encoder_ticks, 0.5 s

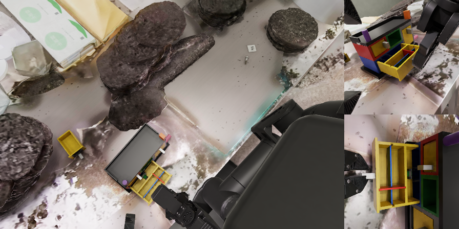R joints -16 -16 88 -100 -72 4 -81, 200 72 42, 48 5 -87, 10 -99 0, 10. L joints -86 48 -179 -132 -14 58 51, 228 197 129, 59 -59 -56, -25 52 -82, 108. Camera 178 68 946, 22 -23 -95, -72 -69 0
1867,1871,3049,909,1231,2094,1131,10,1065,2589,10,550,1886,2703,2623,108

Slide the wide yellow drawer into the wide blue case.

1877,1871,3029,908,1237,2107,1134,0,1065,2589,10,550,1886,2703,2623,108
